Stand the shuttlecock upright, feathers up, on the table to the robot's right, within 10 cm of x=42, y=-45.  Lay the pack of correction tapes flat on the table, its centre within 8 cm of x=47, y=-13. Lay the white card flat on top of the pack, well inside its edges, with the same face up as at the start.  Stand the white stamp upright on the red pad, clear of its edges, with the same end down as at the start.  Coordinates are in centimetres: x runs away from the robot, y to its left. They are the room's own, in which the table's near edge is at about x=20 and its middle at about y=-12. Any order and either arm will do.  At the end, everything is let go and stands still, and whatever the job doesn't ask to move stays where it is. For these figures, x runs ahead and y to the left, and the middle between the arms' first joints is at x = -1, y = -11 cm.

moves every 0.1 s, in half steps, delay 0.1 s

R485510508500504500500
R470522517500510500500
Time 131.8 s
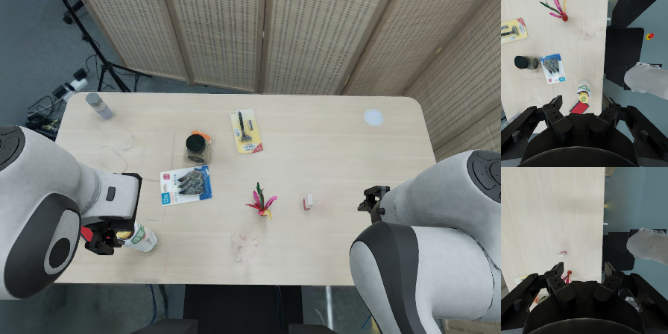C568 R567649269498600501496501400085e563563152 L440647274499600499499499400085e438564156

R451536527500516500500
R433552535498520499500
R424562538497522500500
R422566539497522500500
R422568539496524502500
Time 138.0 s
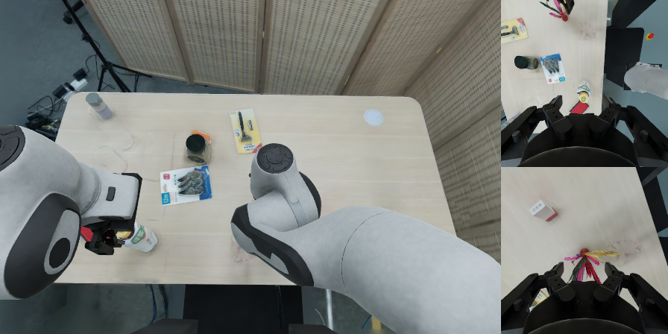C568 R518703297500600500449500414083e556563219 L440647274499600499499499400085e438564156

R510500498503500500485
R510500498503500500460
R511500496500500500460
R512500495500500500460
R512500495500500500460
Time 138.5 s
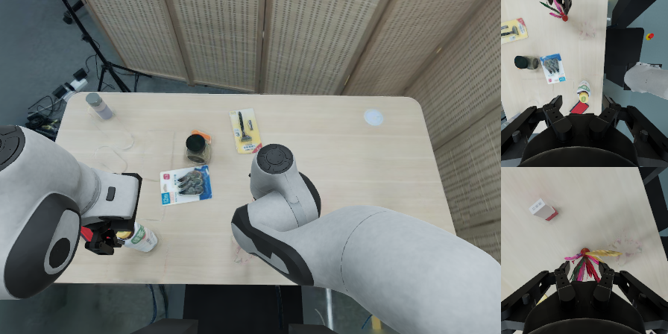C568 R517703298499600501449500414046e556563220 L440647274499600499499499400085e438564156

R512500495500500500460
R512500495500500500460
R512500495500500500464
R510500495500500500464
R507500495500500500464
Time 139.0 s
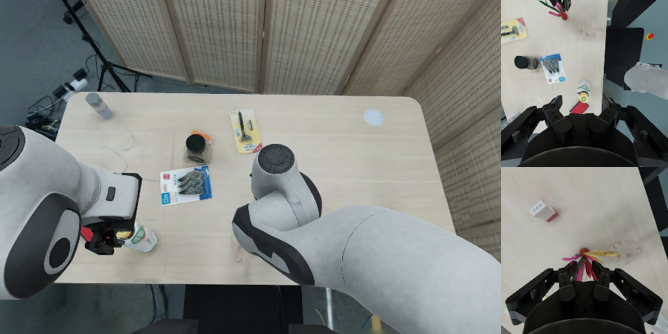C568 R519703298500600500448500415036e556563220 L440647274499600499499499400085e438564156

R504498495
R501496496
R501496496
R501496496
R501496496
R501496496
R501496496
R501496496
R501496496
R501496496
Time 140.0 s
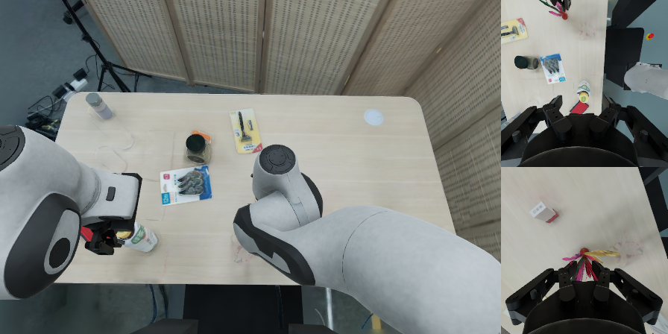C568 R519703297500600500448500414036e556563220 L440647274499600499499499400085e438564156

R500496497
hold
hold
hold
hold
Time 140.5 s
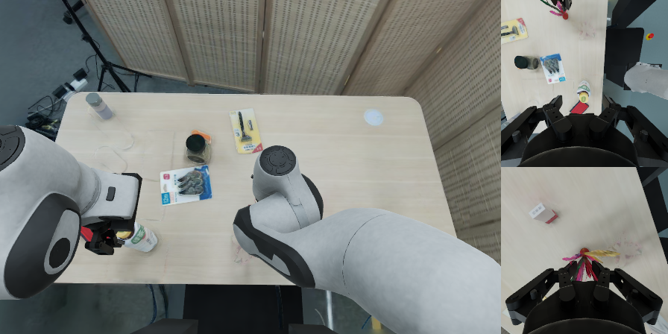C568 R519703297500600501448500414036e556562218 L440647274499600499499499400085e438564156

hold
R500480503
R500460503
R502432501
R503412497
R501400496
R498394493
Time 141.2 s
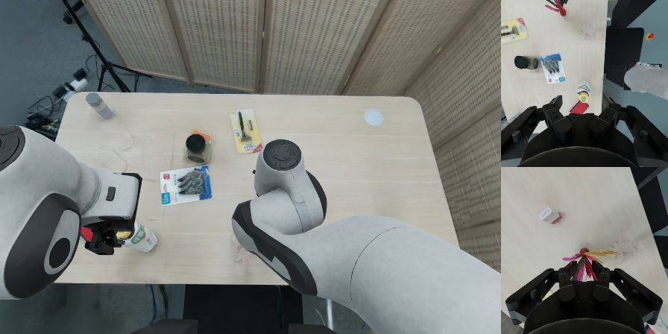C568 R520693298499600502448501415036e556560211 L440647274499600499499499400085e438564156

R495396493
R495398493
R508406494
R522412495
R549440494
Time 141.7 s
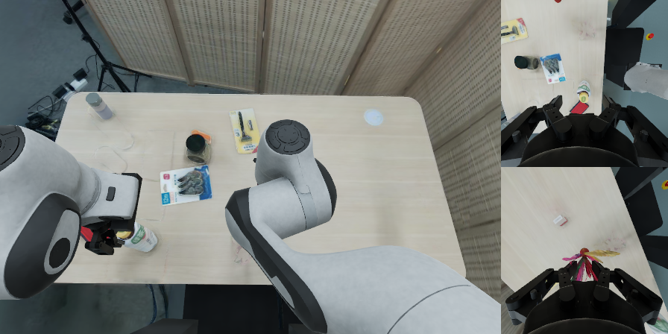C568 R520675297499600503448502414036e557557199 L440647274499600499499499400085e438564156

R575466495
R595492493
R604510491
R604516488
R600518487
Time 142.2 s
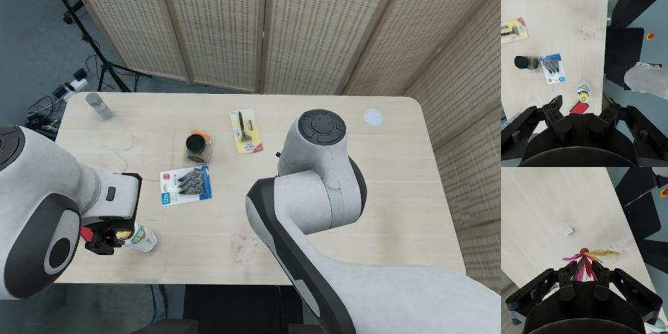C568 R534671297499600502448501414036e559556192 L440647274499600499499499400085e438564156

R598514489 L504516514497500503500
R597514490 L507530529495500506500
R597514493 L511550549491500511500
R599514494 L514566567487500515500
R599514494 L515578578485500518500
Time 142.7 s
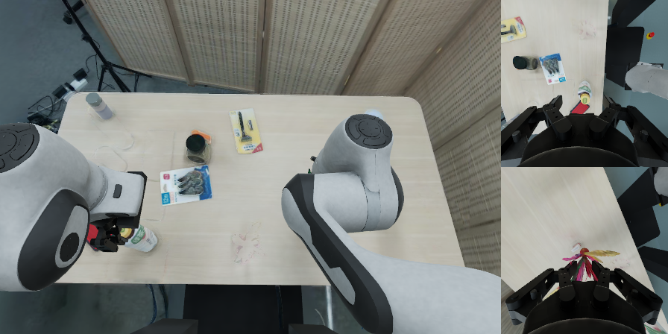C568 R553674296498600500448499415036e561556191 L442652278496600496499496400085e439561165

R600516496 L516584584482498519500
R602516494 L514586583482498519500
R602516494 L511588583482498519500
R603516495500498494490 L510590579483498520500
R603516495500498494490 L508592575485498518500
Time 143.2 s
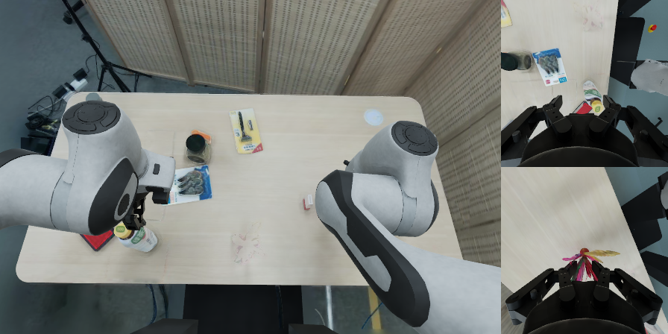C568 R571676294497600501448499415035e563556191 L445667289485598486499486401085e441557188

R603520498500498494490 L506596570485498518500
R603526498500498494490 L506598568485498518500
R599540500498498493490 L504600564485498518494
R597554500497498495490 L504602561486498517494
R580574502497498495490 L503606555486500517493
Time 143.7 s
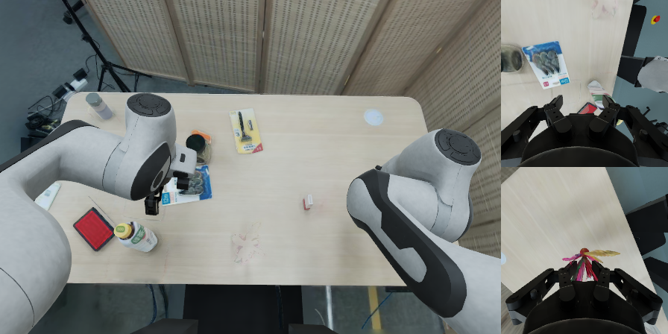C568 R587680293498600503448501415035e566556194 L445682297475594476501476403078e442559212

R568588503497498495490 L501608551487500518500
R549596504495498496490 L501604545489500517495
R533592504495498496490 L503594539490498515500
R523582507495498496490 L504582535491498514500
R518558507495498496490 L505556528494500510500
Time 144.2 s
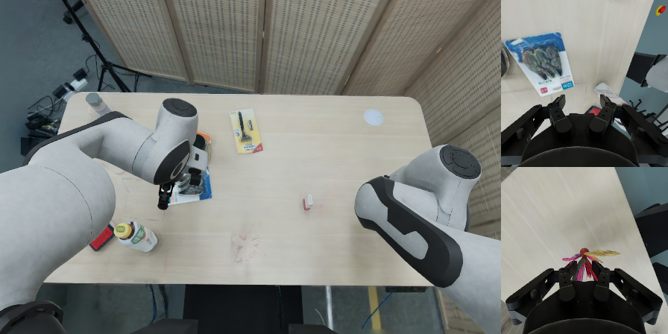C568 R593692293498600502448501415035e568557202 L445697302468590470503469405073e443565228

R515550507 L503546524497500510500
R515542507 L502536520497500510500
R515540507 L499532517497500510500
R515538507 L498530514495500509500
R513538506 L497530510495498509500
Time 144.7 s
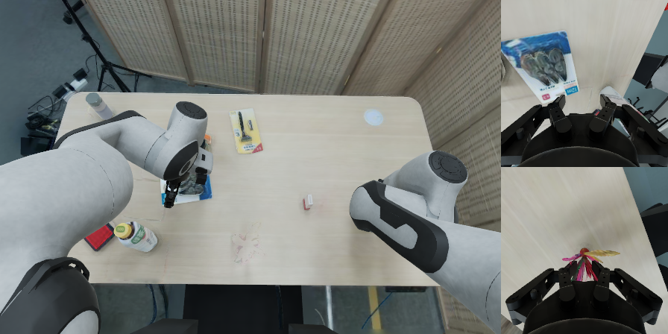C568 R593698293498600502448501415035e570559208 L446704305466588468504467406073e444570236

R513536506 L495528509495498509500
R513536506 L495528509497498510500
R512536505 L495526509497500510500
R512530505 L494520508497500510500
R512524505 L495514506496500507500
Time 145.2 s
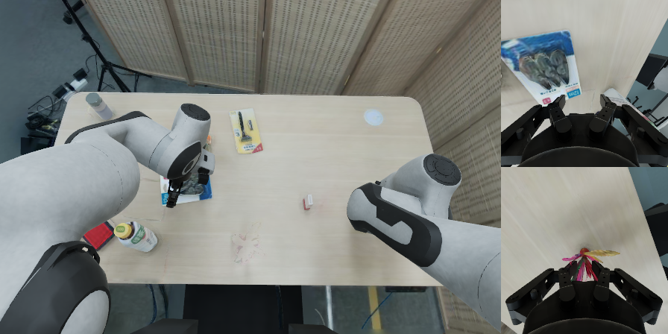C568 R593702293499600502448501415035e571560211 L446708305465587467504466406073e445572240

R512520505 L493508505496500507500
R510516506 L493506505496500507500
R510514506 L493504505499500507500
R510512506 L495504503499500507500
R510510506 L493504502499500507500
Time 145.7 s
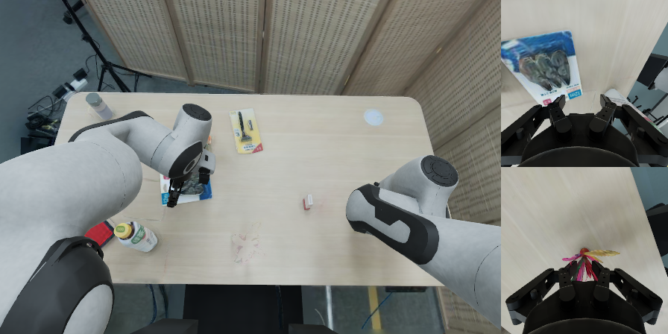C568 R594703293499600501448500415035e571560212 L446708306465587466504466406073e445573240

R510508506 L493506502498500506500
R509508508 L493506502498500506500
R504506508 L493506502498500506500
R502506507 L495506503498500506500
R502504507 L496506502498500506500
